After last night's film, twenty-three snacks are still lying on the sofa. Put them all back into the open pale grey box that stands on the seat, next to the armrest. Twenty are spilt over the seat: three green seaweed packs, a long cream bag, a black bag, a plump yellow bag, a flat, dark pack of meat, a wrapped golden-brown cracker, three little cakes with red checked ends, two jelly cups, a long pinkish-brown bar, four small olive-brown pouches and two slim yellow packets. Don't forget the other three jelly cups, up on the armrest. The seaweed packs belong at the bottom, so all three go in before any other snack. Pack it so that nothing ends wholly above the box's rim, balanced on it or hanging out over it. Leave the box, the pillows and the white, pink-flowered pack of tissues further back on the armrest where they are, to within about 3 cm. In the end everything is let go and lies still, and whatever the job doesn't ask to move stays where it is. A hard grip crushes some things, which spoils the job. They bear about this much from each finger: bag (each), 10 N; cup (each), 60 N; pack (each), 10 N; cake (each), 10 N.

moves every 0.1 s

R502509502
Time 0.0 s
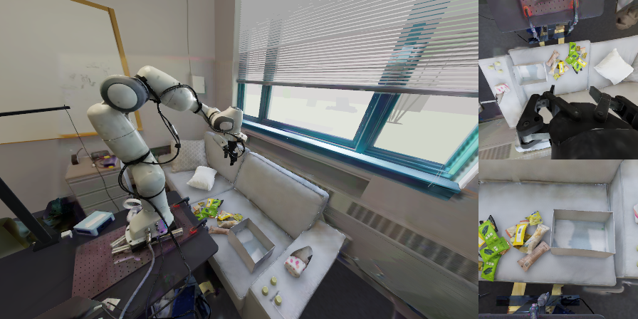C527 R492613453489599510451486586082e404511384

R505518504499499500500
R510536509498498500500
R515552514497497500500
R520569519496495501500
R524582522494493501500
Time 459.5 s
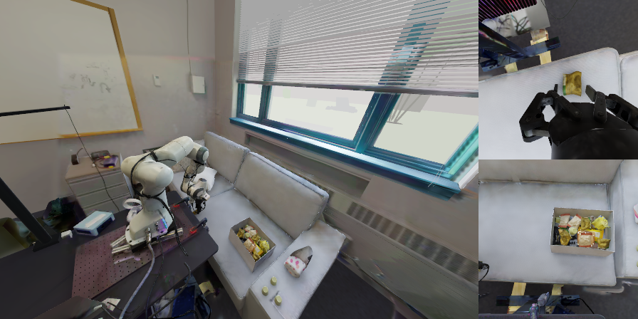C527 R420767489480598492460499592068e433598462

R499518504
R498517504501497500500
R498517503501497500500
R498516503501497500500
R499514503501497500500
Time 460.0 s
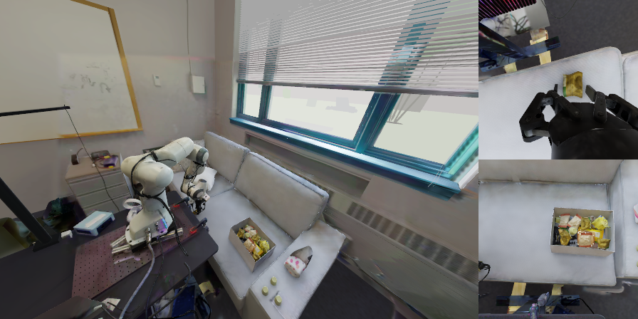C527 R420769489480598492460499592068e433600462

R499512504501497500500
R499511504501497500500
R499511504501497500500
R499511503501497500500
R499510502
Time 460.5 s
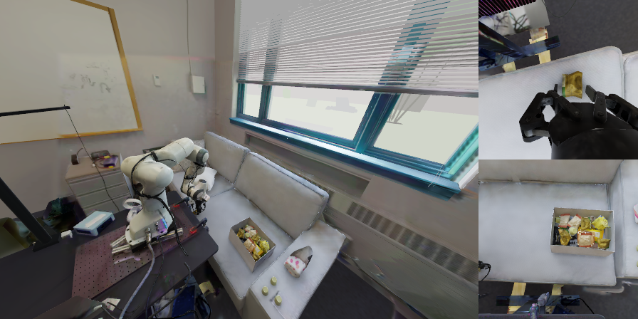C527 R420770490480598492459499591068e432601462

R499508501
R500505501
R501501501
hold
R501498500
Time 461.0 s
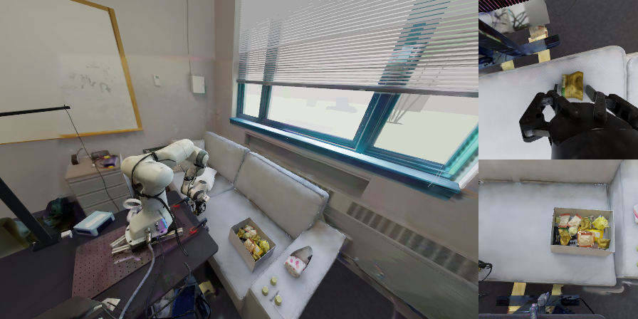C527 R420773490480598492457498591068e432604462

R500497500
R500497499
R500497499
R500497499
R500498499
R500498499
R500498499
R500497499
R500498499
R500498499
R500498499
R499498499
R499499499
R499499499500500500460
R500500499500500500460
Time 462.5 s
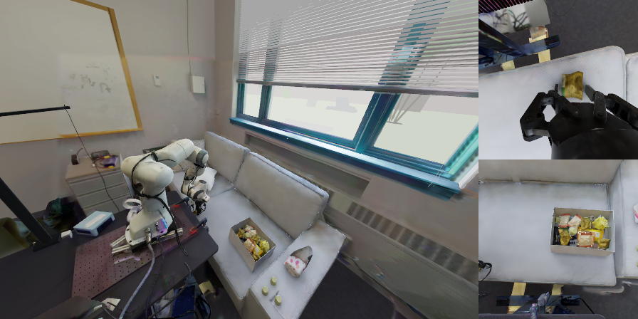C527 R420772490480598492457499590061e432603462

R500500500500500500460
R500500500500500500460
R500500500500500500469
R500501499500500500473
R500501500500500500473
R500501501500500500473
R502494502
R503487503
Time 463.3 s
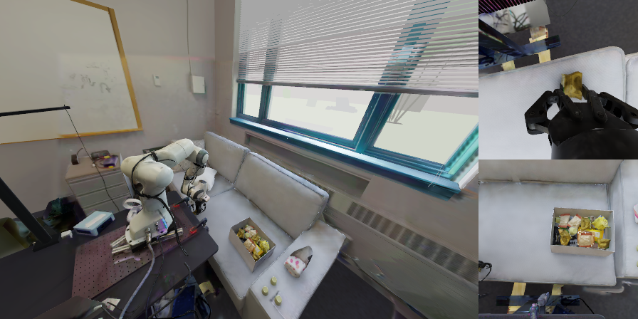C527 R420771490480598492457499590044e432602462

R506473505
R508461507
R512446508500500500490
R514435507
R523424504500500499490
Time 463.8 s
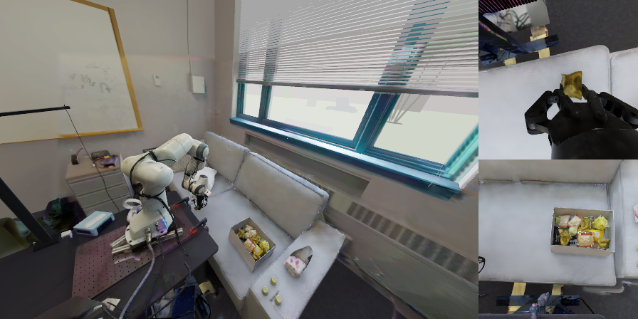C527 R424758495481598493456498590044e433590462

R530416499500499499490
R544418489501498498490
R555423481501497498490
R566441469501496498490
R573456462501495498490
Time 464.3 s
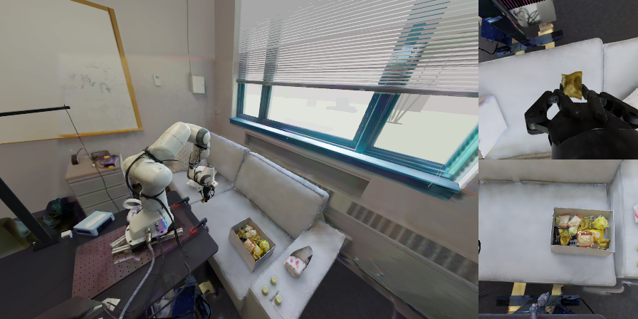C527 R440734493485599494455498589044e438567456

R576474457502495498490
R577487456502494497490
R576494457503494497490
R576498460503494497490
R577499463504494496490
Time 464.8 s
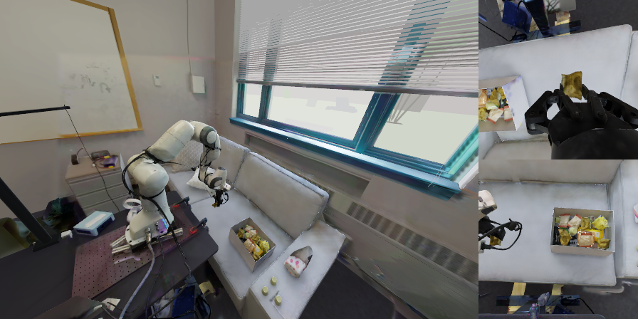C527 R470728474489599494450500587044e452561443

R579499465505494496490
R582500468505494495490
R583501469505494495490
R584502469505494495490
R584505469504494496490
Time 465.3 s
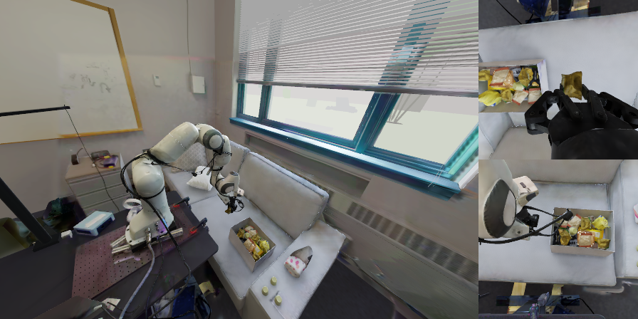C527 R499726457495600496446500584044e464561430

R582508469504495497490
R581510470503495497490
R575514474503496497490
R570518479503496498490
R555531488503496499490
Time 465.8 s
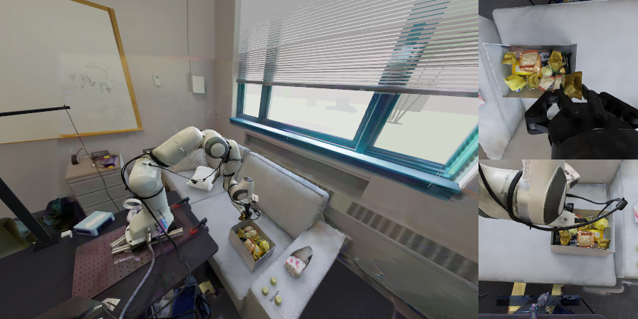C527 R529726440499600497442502582044e474566416

R544543495503497499490
R529552502503498499490
R518556508503498500490
R512552511503498500490
R510545512503499499490
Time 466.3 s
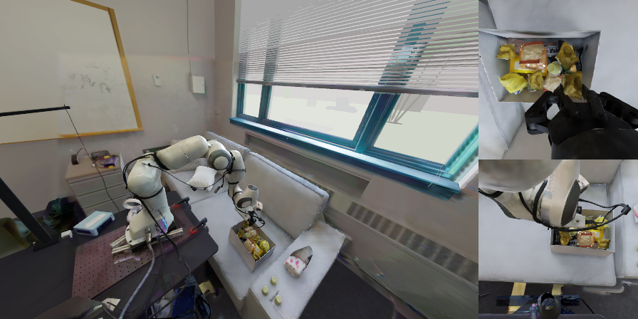C527 R535739437498600497441501581044e479579414

R511535511503499499490
R511527510503499498490
R511519509503499498490
R510513509503499498490
R509510509503499498490
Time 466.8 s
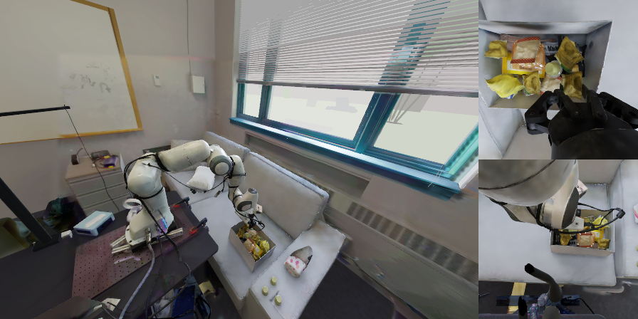C527 R536746437498600497441501581044e479587414

R508508508503499498490
R508507508503499499490
R506507507503499499490
R505506505
R503504502
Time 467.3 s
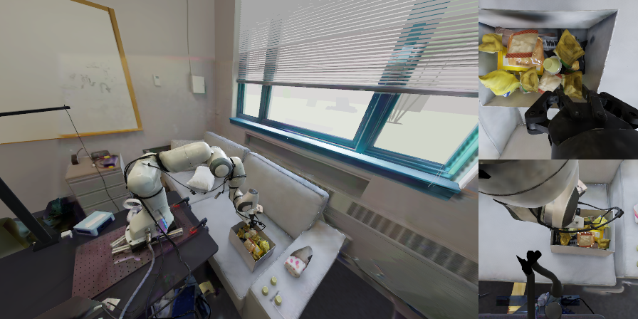C527 R538748439499600499440500580044e480589413

R502502500
hold
hold
R499498501
R499498501
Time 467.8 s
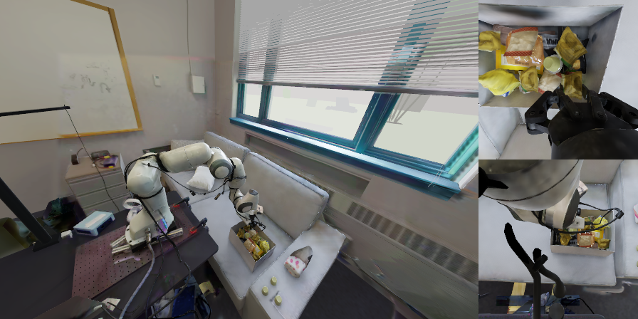C527 R538749439500600500440499580044e480590413

R499498500
R499498499
R499498499
R499498499
R499498499
R499498499
R499498499
R499498499
R499498499
R499498499
R499498499
R498499499
R498499499499500500514
R498499499499500500508
R499492499499500500508
